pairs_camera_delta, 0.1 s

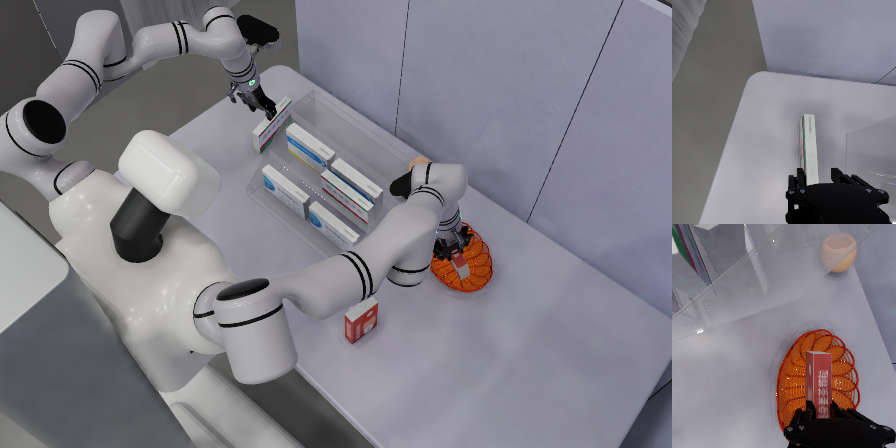R 242 59 1426, 24 40 88, 87 -50 -1, 21. L -168 -256 1567, 12 30 95, 84 48 -26, 41. Camera 1315, -1 -53 -85

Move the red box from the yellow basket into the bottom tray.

R: position x=-2 y=-1 z=+1 grip=-10 | L: position x=+0 y=+0 z=+0 grip=+1
